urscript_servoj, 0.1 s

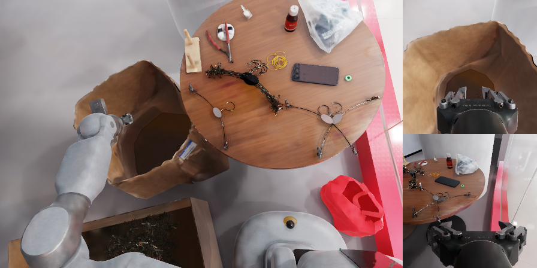R joints -122 72 72 135 20 -32 -39, 295 -341 186, 77 23 -60, 29 -96 1, 102. L joints -7 -9 78 -67 -106 32 -5, 494 674 70, 43 15 -89, 31 -95 -1, 36. Camera 161 202 1040, 26 17 -95, 4 -99 -16
servoj([-2.1207, 1.2526, 1.2498, 2.3574, 0.3422, -0.5671, -0.6743]) # right
rq_move(0) # right
servoj([-0.1260, -0.1589, 1.3670, -1.1714, -1.8512, 0.5655, -0.0861]) # left
rq_move(166) # left

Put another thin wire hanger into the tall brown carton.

servoj([-0.1458, -0.1129, 1.3472, -1.3639, -1.9271, 0.5534, -0.2586]) # left
